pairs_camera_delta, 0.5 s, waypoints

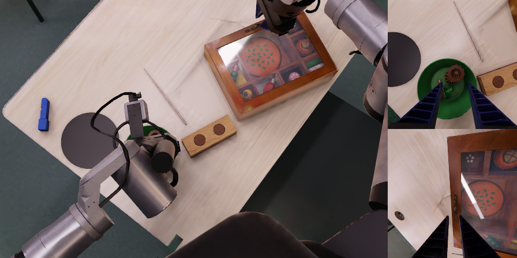R 156 -253 1110, -12 3 99, 40 92 2, 20. L -89 29 1055, 0 -22 97, 98 -19 -4, 46. Camera 1105, 0 -27 -96

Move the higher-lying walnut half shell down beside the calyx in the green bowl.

R: rotation rx=+0.0 ry=+0.0 rz=-0.1 grip=-1 | L: position x=+1 y=-9 z=+30 rotation rx=+0.3 ry=-0.1 rz=+0.4 grip=+1
